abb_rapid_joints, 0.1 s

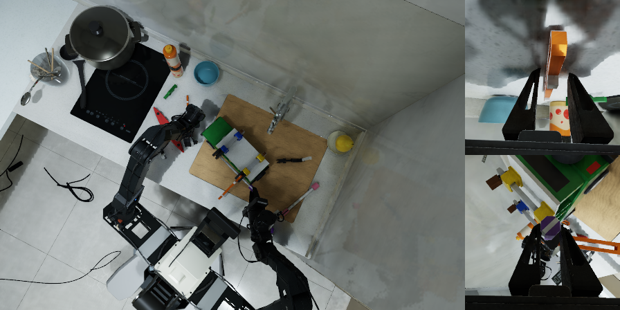R joints 54 91 -47 -37 -16 103, 343 -14 165, 60 61 -52, -68 5 -73, 17. L joints 3 99 -60 -3 19 142, 415 406 17, 36 35 -87, -70 72 0, 26. Camera 237 8 1458, 12 10 -99, 65 -76 1
T_ROB_R: MoveAbsJ [54.1,91.2,-46.8,-36.8,-16.4,102.5], vmax, fine, tool0;
T_ROB_R: g_MoveTo 16.8;
T_ROB_L: MoveAbsJ [2.8,99.5,-60.2,-3.1,19.2,141.8], vmax, fine, tool0;
T_ROB_L: g_MoveTo 25.5;

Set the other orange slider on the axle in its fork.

T_ROB_R: g_MoveTo 0.0;
T_ROB_L: MoveAbsJ [2.9,99.6,-59.5,-4.7,19.2,141.9], vmax, fine, tool0;
T_ROB_L: g_MoveTo 0.0;
